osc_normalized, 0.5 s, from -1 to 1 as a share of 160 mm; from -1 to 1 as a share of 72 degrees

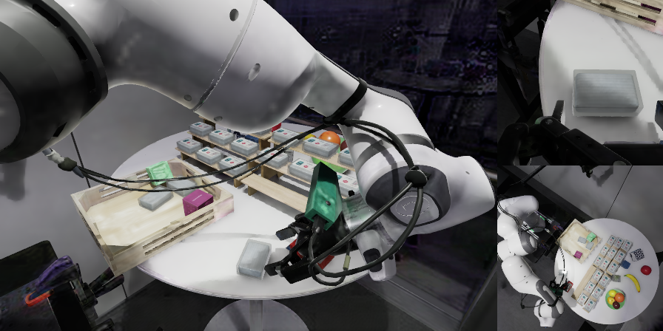R 496 -236 45, -38 69 -61, 88 48 0, 83. Camera 200 -490 453, 60 64 -49, 73 -69 -1

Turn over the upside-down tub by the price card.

[-0.023, 0.041, -0.027, 0.000, 0.000, 0.000, -1.00]
